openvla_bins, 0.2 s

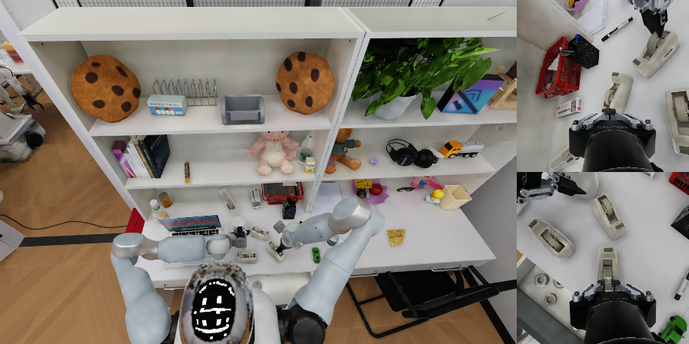R 110 418 1253, -14 54 83, 76 -48 44, 15. L -48 324 1305, 42 0 91, 5 100 -3, 0. Camera 1288, 2 -66 -75

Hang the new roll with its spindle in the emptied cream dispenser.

128 130 130 128 128 128 0 128 128 128 128 128 128 0
